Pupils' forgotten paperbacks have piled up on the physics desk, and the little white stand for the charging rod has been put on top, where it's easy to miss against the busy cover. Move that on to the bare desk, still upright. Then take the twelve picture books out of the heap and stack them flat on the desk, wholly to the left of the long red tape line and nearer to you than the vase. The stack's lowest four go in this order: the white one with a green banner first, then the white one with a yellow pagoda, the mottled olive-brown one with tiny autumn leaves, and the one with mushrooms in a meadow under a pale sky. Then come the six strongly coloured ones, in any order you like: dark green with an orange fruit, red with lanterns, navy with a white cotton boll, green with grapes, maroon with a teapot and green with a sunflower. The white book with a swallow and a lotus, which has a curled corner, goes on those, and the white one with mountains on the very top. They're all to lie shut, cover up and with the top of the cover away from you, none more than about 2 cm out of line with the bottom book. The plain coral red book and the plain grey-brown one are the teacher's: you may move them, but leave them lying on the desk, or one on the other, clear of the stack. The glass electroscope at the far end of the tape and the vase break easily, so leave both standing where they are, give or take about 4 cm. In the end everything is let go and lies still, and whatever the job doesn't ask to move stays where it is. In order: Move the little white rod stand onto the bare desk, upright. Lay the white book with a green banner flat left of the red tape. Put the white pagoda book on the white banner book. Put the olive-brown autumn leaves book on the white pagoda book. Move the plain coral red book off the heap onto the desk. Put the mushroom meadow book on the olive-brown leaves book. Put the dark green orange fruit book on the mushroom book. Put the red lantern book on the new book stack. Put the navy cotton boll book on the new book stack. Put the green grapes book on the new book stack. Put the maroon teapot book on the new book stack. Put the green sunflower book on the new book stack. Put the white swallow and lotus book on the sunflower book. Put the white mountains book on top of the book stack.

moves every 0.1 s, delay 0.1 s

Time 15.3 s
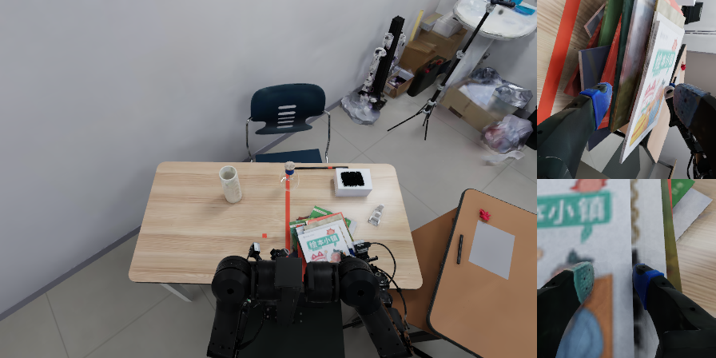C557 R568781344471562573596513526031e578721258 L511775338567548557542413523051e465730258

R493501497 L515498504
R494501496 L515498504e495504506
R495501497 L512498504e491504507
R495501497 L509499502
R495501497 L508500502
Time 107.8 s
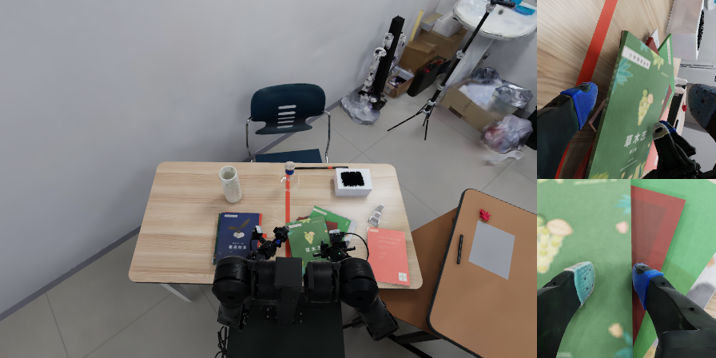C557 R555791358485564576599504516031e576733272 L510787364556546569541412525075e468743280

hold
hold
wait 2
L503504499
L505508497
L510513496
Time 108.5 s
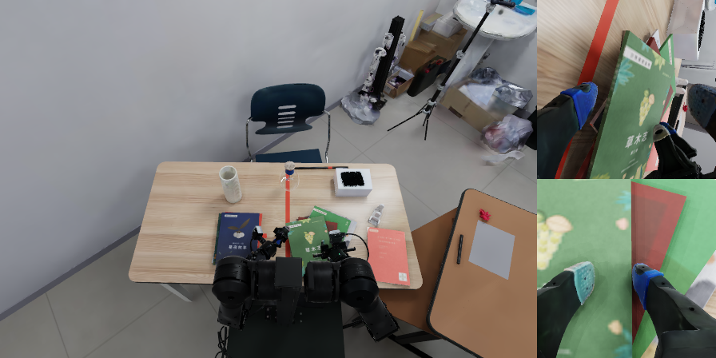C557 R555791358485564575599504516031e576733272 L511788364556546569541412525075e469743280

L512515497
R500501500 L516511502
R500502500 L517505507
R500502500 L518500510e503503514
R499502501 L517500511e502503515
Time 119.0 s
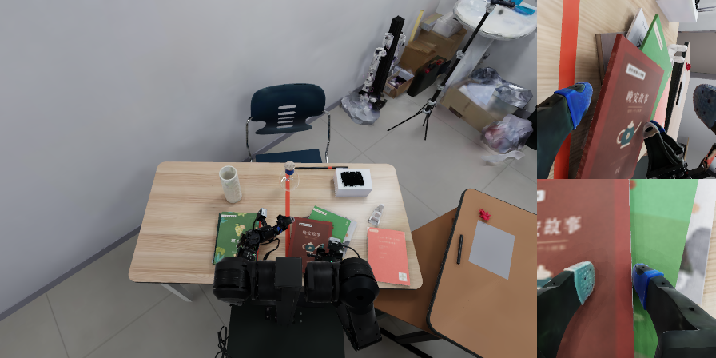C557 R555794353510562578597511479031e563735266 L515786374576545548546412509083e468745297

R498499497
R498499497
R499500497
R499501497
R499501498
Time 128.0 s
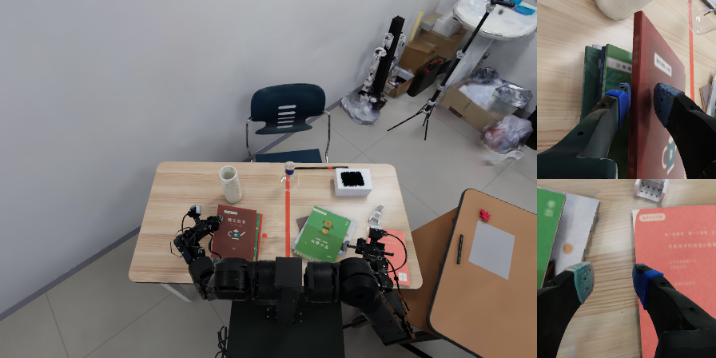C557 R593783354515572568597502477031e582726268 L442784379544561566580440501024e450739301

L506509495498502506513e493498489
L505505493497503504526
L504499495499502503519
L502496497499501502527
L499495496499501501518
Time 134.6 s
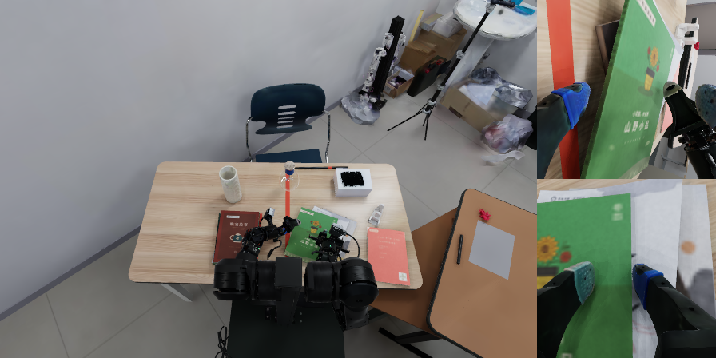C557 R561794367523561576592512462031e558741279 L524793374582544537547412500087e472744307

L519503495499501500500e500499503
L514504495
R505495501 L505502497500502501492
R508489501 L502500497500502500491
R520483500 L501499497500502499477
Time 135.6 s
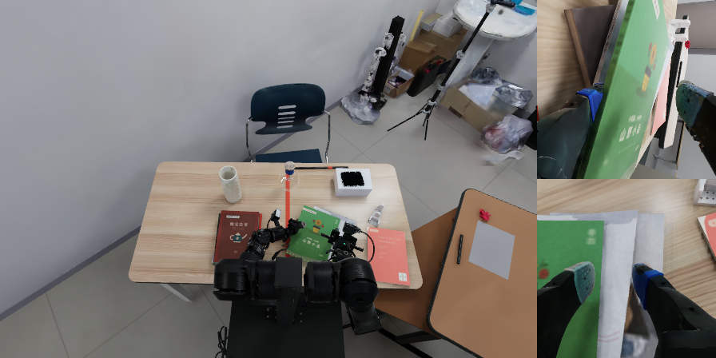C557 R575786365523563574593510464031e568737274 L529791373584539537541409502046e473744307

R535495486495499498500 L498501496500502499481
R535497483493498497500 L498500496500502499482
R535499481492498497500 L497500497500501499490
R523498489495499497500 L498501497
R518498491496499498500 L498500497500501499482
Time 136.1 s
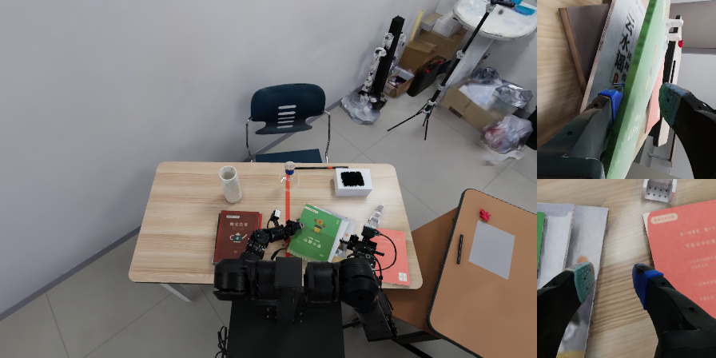C557 R591785357523570568594503465031e575732270 L529790373586536536538408502028e473744307

R519499489495498498500 L497499497500502498482
R518499491497500498500 L497491497501502498480
R508499497 L497484497500501499489
R501500500 L498473497500501500494
L497469495500501501495
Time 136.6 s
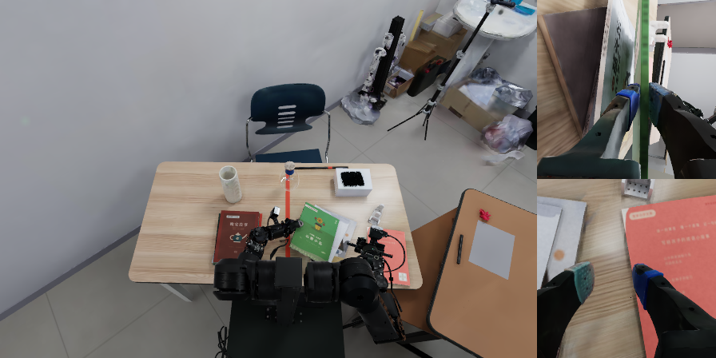C557 R595784354522572566594501467031e578730269 L529782374587533536535406502006e472744305

L499473495501502500495
L496471495502501500495
L492469495
L493475496
L482487495503499501495e496501488
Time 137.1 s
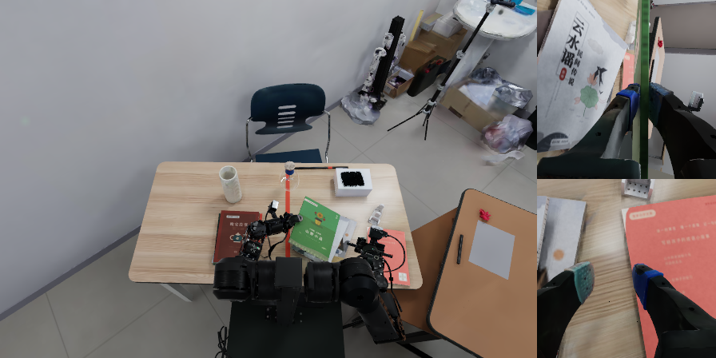C557 R595784354522572566594501467031e578730269 L527767373587532537534406501006e469745300

L470495492502497503495e493500483
L467497493501496503495
L467499492501497503495
L465500491502497503495
L461501491502497504495
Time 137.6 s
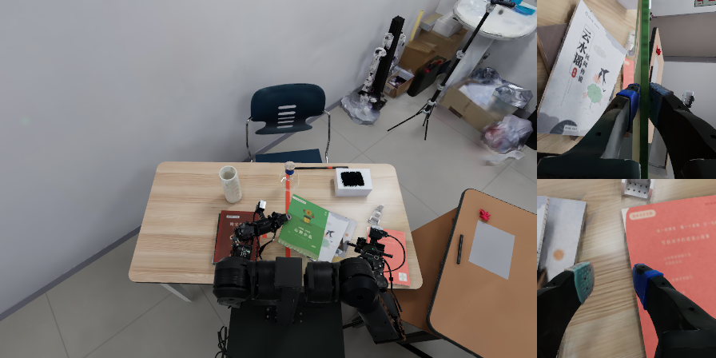C557 R595784354522572566594501467031e578730269 L512764372584533544536407500006e465744294

L475503493501499503495e502500490
L475502493501499503495e506501491
L472498494502497501495
L464499493502496502495
L475502494501498502495
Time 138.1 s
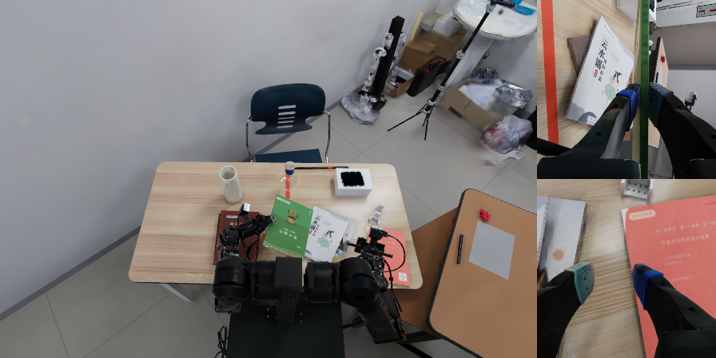C557 R595784354522572566594501467031e578730269 L497763370580533550539408499006e463744290

L475502493500498503495e503500495
L470500492501498503495e504500495
L462499494502495502495
L477500495501497501495
L475503494500498503495
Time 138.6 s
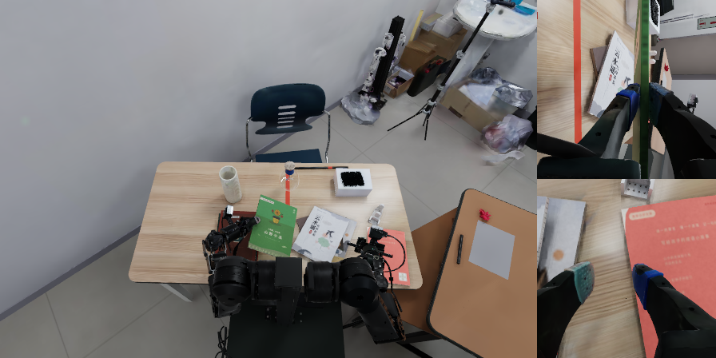C557 R595784354522572566594501467031e578730269 L483762369576534555541409499006e461743288

L469501493501498503495
L460501493501496504495e492498498
L474502494500498503495e499500500
L476501495501498502495
L471499495502497502495
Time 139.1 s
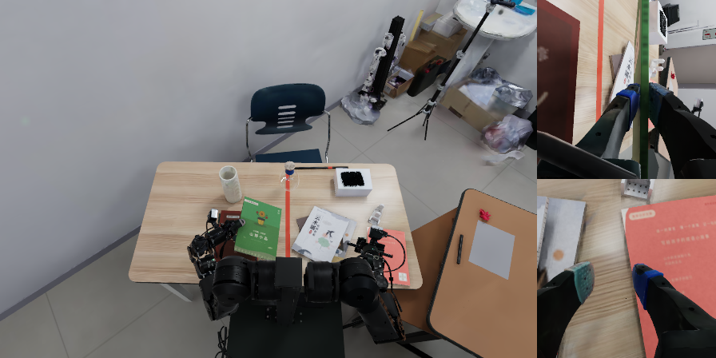C557 R595784354522572566594501467031e578730269 L470762366573535558544410499006e458742287

L464499495501496503495
L473501495500498503495
L480503495500499504495
L482503496500499505495
L482502497500499505495
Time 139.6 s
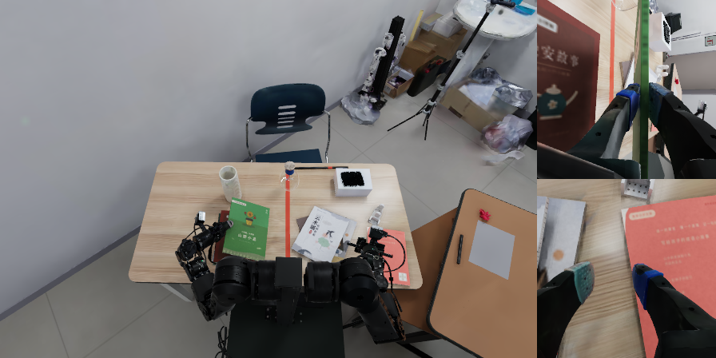C557 R595784354522572566594501467031e578730269 L457762365568536563547412499006e454741287

L485502497500499505495
L488502497500499504495
L490503497500500503495
L493503497
L494504498499501505495
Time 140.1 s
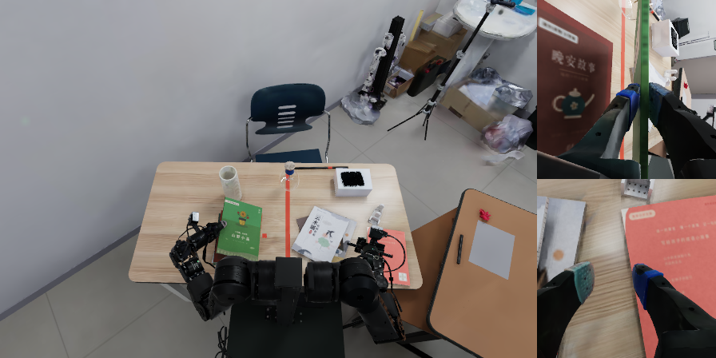C557 R595784354522572566594501467031e578730269 L452762365566538565551414499006e452740287

L493505498499501507495
L492506498499500509495
L494504499500500506495
L497502498500501503495
L498502498
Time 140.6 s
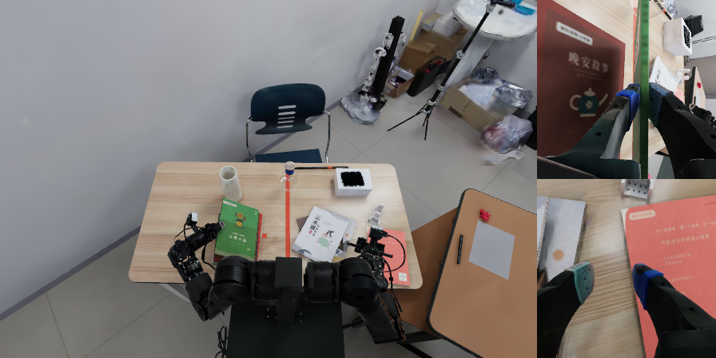C557 R595784354522572566594501467031e578730269 L450763365563543565558418498006e452740287

L498501499
L499501499
L499501498
L499502498
L499502498
L499502498
L499502498
L499501498
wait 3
L498505499499500500507
L498509500500500499500
L497515500500499496500
L496518502500498494500
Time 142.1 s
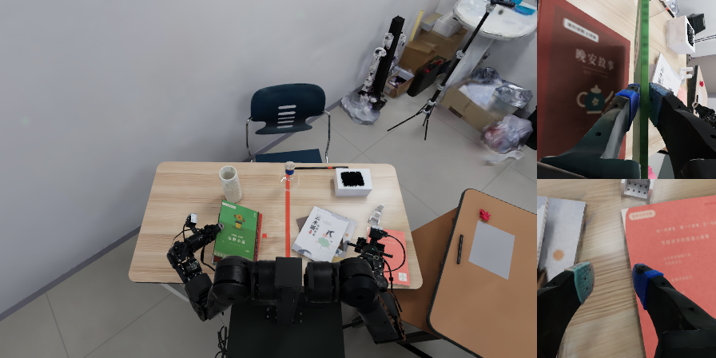C557 R595784354522572566594501467031e578730269 L448767364563543565557418499006e451740288

L495521503500498496500
L494521503501499500500
L492522503501500509500
L491524502499500516500
L493526500499501521514
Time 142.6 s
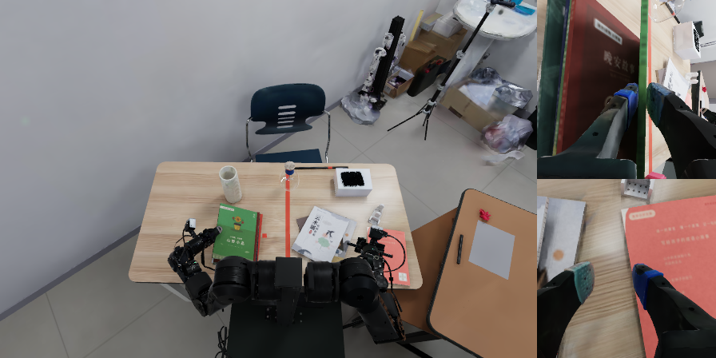C557 R595784354522572566594501467031e578730269 L445775365560542568559419498009e451740290

L496528498499501523500
L501523498499501518506
L504519498499501515500e501499489
L506512498499501509516e495496488
L506508495498503505515
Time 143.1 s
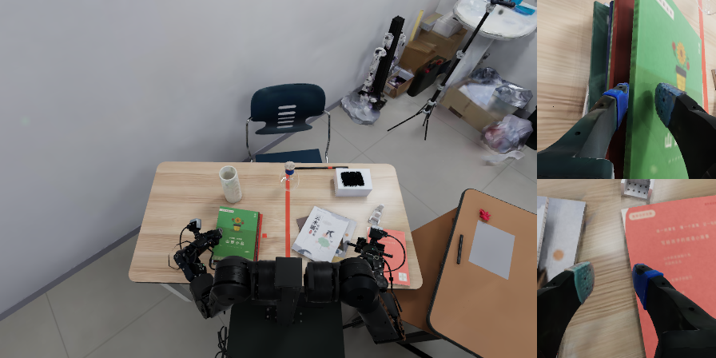C557 R595784354522572566594501467031e578730269 L443785366543558569582443498027e453740288

L505501496499502503527
L506497499499501502519
L504495499499501501527e492494491
L501495498499501500518e488492491
L496486495498502501522
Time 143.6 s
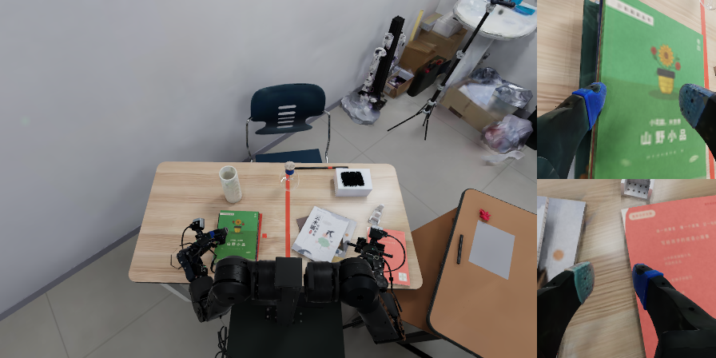C557 R595784354522572566594501467031e578730269 L444782366543559569582443497069e451739285

L494476497499501501513
L509476499498503500512
L523480501496505498506
R496500501 L535489502496507495500e500500500
R492501502 L539497503496507494500
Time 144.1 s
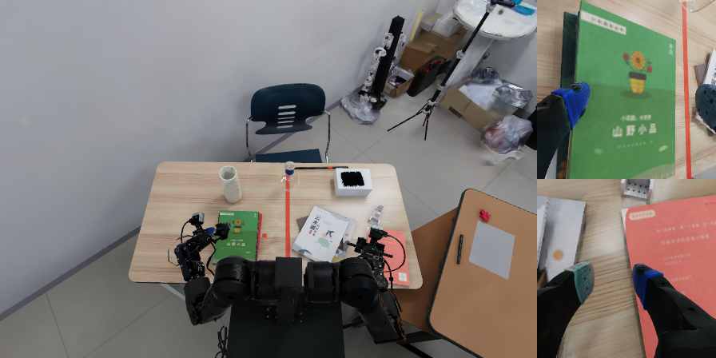C557 R595784354523572566594501467031e578730269 L450771367548559565580439496086e448737283

R489502503 L540501503495506494500
R491501503 L527500503497504496500
R482500507501502502500 L528500504498505496500
R472502509501503502500 L534500504496505495500
R462502513502502503500 L542499505496506493500
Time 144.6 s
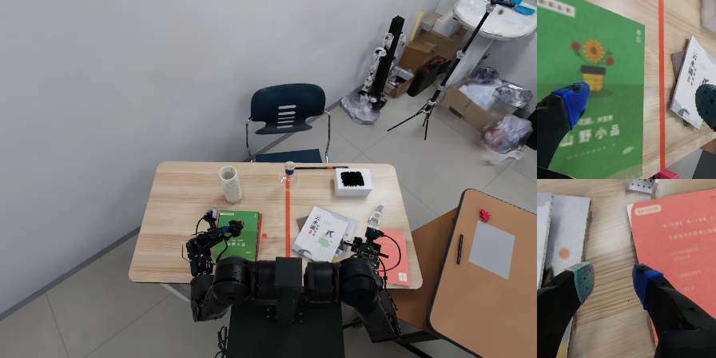C557 R588786356524573565593502464030e575732270 L465772368558559556574433496087e450739285

R476501509 L528499504498504496500
R478504508501501502500 L527499504498504496500
R476508508501502502500 L534499504497505495500
R467512510501501503500 L542498505496507493500e518509515
R480508506 L528498504498505496500e515507511
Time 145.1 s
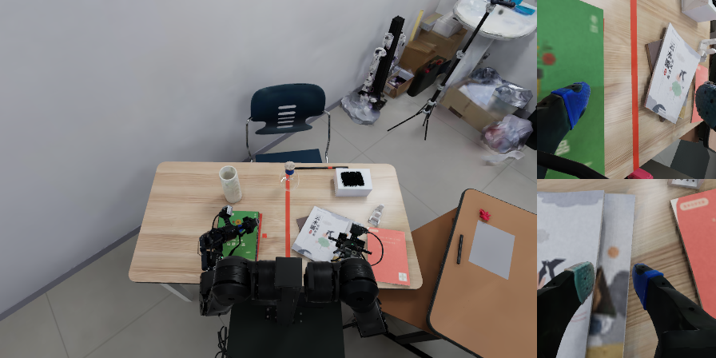C557 R575788360523572565592506461030e569737274 L481772369567557548567426494087e455741289

R489509504e484507503 L528498506499504496500
R495513503e484506503 L534500505497505495500
R493517502 L542499505496506493500
R497510502 L528499504497504496500
R497506502 L528499503497504496500
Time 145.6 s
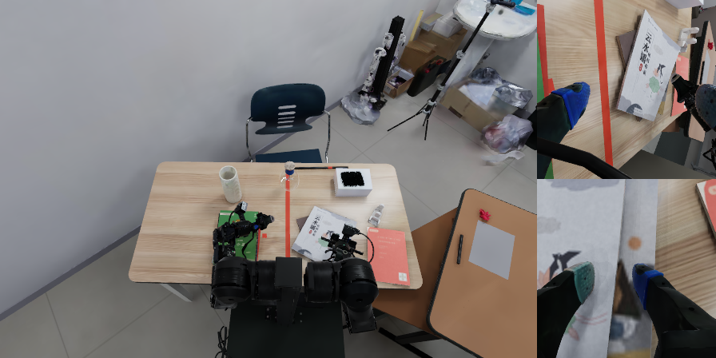C557 R572794361523572565592506460030e563739276 L495771371575552541560420493087e461743294

R497505502 L533499504496505495500
R496506501 L542498505496507493500
R497504501 L528498504498504496500
R493502503 L528500504498504496500e505500512
R489501504 L533504504497505495500e506499515
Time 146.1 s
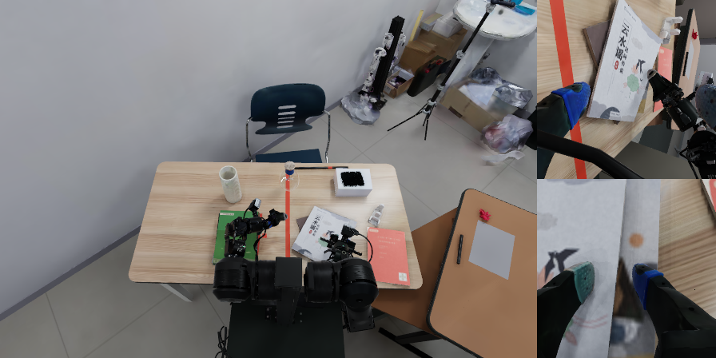C557 R572796362524572565592506460030e562740277 L508771372581548534553415495087e466744299

R488501503 L533504503497506496500
R485501503 L523513504498503497500
R483500504 L516523504
R484500504 L510520501499502499500
R489500503 L507517501e498498509
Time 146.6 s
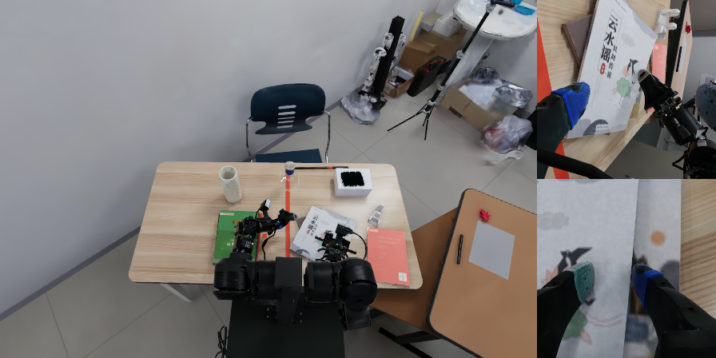C557 R565796364523572566592506461030e559741278 L518779373585545527547412496087e469744305

R493500503 L504518502e497498509
R491500503 L501522500
R491501502 L499518501
R493501501 L501510501
R496500501 L502508500
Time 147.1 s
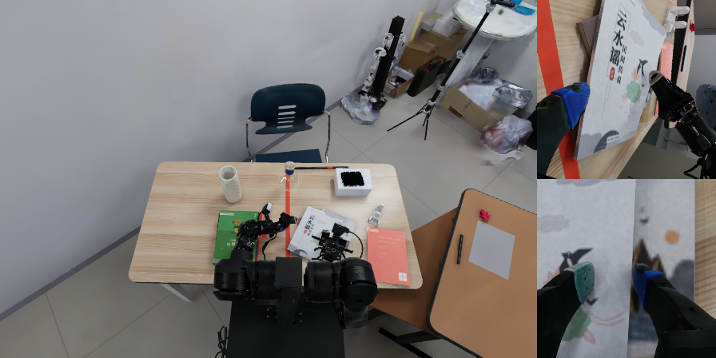C557 R563796364524572566592506460030e558741279 L519786374586544528547412496087e469743308

R497499501 L503508500
R497499501 L504509499
R498499501 L505508500
R498499501 L504508499
R498499500 L504505500
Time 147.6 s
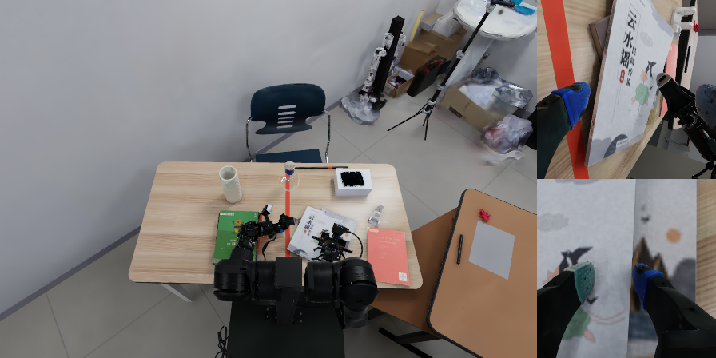C557 R563796364524572565592506460030e558741279 L519789374585544528547412496087e469743310

R499497500 L504502499
R500496500 L504500499
R500496501 L504500499
L504501499
L504500499
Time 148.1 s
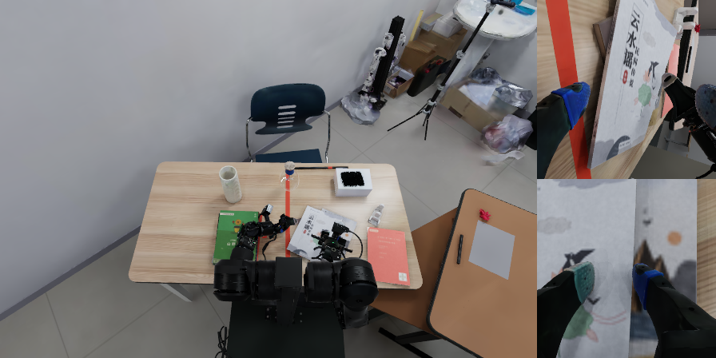C557 R563795365523572565592506460030e558741279 L519790374585544528547412496087e469743310

L503500499
L503500498
L503501498
L503501498
L503501498
L503501498
L503501498
L503501498
L503501499
L502500499
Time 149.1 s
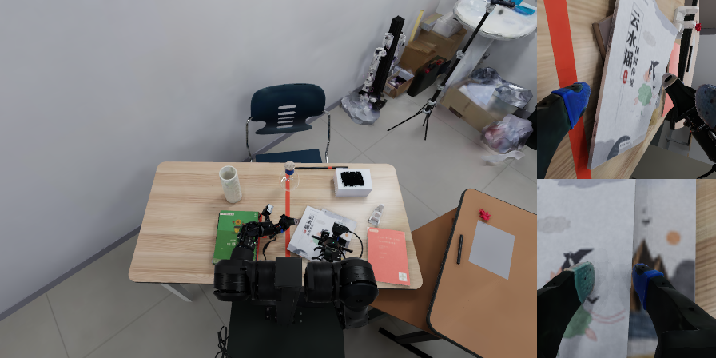C557 R563795364523572565592506461030e558741279 L519790374585544527547412495087e470743310

hold
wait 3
L502503496500499500500
L503506493500497500500
R500501500 L506511487499496500500
L509515483498495500500
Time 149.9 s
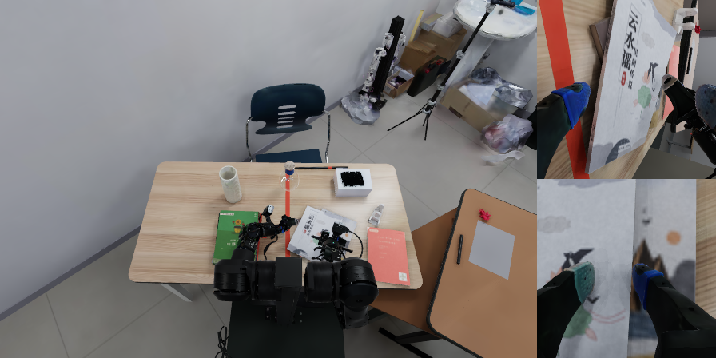C557 R563795364523572565592506461030e558741279 L520791373584544531548412495087e470743309

R500502500 L514511486498497500500
R500502500 L518506490e502501495
R499502500 L520500496e500500500
R499502501 L518498498
R500501501 L512496500
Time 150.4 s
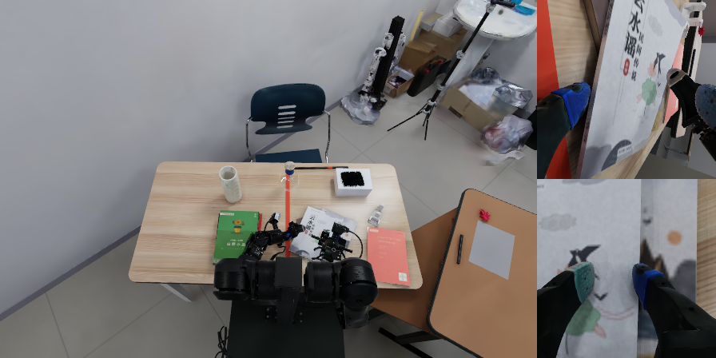C557 R563795364523572565592506461030e559741279 L528794368583545532548412499087e472744305

R501500501 L512492500
R510490501 L508492500501500498484
R519480501 L504493500501500498484
R530476501 L500496499500499498473e493500500
R533480500e512495493 L499496500500499498481e492500500
